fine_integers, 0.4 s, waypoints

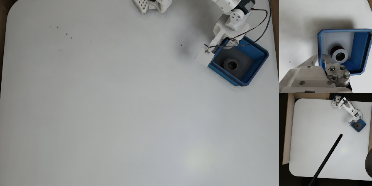R 153 173 56, 8 9 -99, 64 75 12, 7. Camera 363 -49 590, -19 0 -98, 4 100 -1
15304,17304,5617,10703,28989,1741,677

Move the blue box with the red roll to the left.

15208,17436,5597,10661,28999,1791,2452
